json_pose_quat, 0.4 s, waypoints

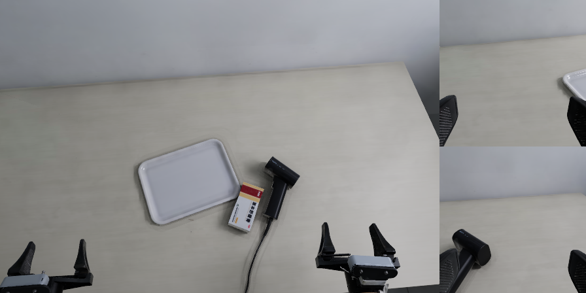R 180 -316 186, 98 -6 -21, -7 -100 -4, 100. L 176 313 181, 97 4 -24, 1 -99 -10, 100. Camera 50 -32 918, 43 -2 -90, -5 -100 -1
{"right": {"position": [0.180, -0.316, 0.186], "rotation": [0.006, 0.776, -0.039, 0.629], "gripper": 0.100}, "left": {"position": [0.176, 0.313, 0.181], "rotation": [0.043, -0.788, 0.026, -0.614], "gripper": 0.100}}

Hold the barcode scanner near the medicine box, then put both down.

{"left": {"position": [0.188, 0.287, 0.209], "rotation": [-0.015, -0.827, 0.051, -0.560]}}
